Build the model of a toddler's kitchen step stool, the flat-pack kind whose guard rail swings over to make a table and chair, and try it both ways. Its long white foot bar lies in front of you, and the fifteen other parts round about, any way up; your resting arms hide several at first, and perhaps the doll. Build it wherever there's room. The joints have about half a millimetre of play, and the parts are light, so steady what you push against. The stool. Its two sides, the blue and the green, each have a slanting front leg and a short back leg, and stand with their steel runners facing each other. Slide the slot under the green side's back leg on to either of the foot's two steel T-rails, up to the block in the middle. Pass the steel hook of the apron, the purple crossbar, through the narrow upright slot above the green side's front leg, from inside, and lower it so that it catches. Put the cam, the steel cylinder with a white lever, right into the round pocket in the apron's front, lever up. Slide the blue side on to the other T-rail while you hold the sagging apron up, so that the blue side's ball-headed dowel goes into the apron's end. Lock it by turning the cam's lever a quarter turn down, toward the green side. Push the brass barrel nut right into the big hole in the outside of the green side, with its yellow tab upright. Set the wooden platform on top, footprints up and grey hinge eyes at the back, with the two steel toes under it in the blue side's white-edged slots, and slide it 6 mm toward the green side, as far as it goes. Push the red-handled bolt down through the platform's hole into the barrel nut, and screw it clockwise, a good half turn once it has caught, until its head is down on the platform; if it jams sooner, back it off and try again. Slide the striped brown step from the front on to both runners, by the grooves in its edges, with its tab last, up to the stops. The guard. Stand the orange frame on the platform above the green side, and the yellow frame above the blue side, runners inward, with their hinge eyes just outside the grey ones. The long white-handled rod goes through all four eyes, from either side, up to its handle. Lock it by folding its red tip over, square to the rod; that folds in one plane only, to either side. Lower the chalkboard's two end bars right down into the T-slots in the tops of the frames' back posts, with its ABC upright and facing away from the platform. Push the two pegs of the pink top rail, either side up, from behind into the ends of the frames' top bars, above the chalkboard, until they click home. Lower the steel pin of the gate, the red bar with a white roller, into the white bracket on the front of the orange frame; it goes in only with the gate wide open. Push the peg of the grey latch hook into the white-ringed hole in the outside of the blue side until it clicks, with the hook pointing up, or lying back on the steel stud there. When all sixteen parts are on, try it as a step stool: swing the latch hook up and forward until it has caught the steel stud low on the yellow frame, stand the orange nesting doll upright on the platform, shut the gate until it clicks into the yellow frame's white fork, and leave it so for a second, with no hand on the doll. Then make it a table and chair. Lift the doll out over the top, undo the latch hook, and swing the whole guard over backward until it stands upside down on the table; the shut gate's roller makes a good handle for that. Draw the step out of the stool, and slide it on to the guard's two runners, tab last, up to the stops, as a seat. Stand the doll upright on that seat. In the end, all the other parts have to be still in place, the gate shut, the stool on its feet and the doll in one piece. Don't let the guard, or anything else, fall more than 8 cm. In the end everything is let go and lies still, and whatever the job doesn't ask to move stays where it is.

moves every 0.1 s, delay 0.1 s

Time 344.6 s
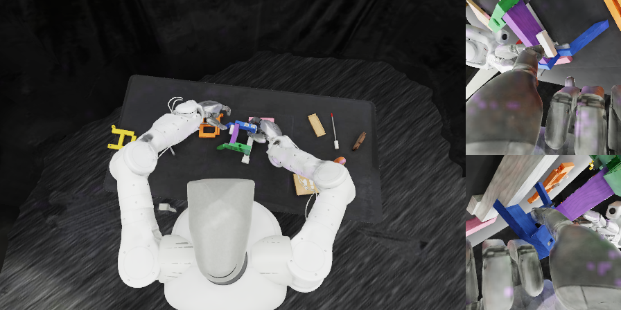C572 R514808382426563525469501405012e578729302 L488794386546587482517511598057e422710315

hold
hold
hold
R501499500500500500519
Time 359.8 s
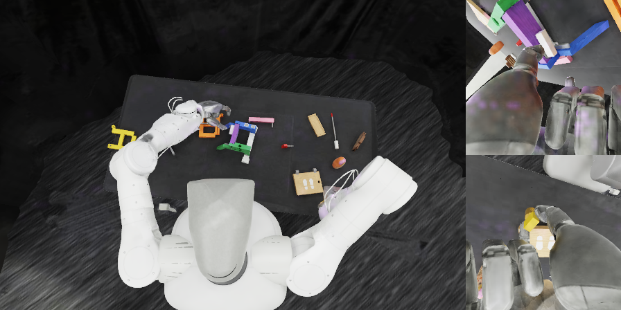C572 R591805297506597478446485417019e588676291 L488794386546587482517511598057e422710315

R496490510500496500490
R495491510500496500490
R496491510500496499490
R496491510500496499490
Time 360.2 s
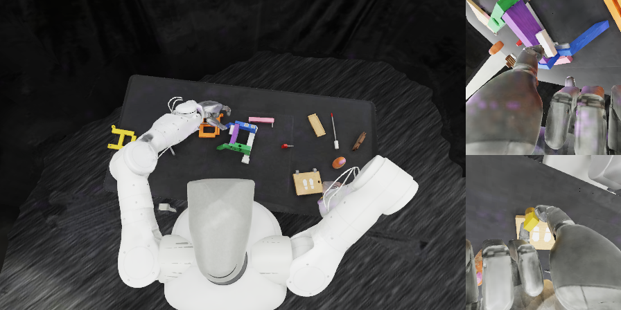C572 R590801301508597478451485414019e585671290 L488794386546587482517511598057e422710315

R495491510500496500490
R495491510500496500490
R497494507
R495495506500498500490
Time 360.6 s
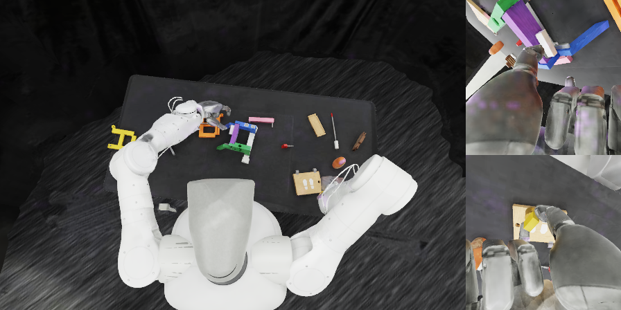C572 R588797305509597479455485412019e583667290 L488794386546587482517511598057e422710315

R492495508500496500490
R491495510501495500490e488495504
R491494510501496500490e488495504
R491494509500496500490
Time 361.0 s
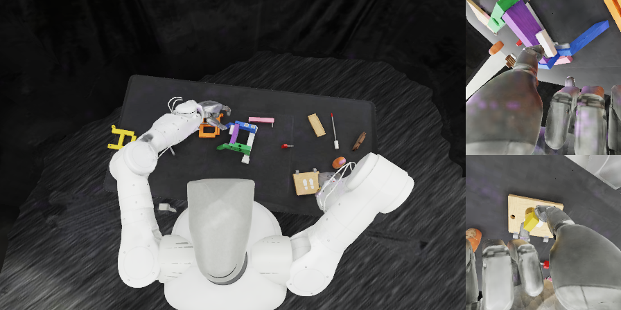C572 R585795309510597480460485409019e580666290 L488794386546587482517511598057e422710315

R490495510500495500490
R490495510500495500490
R491495510500496500490
R490496509500496500490
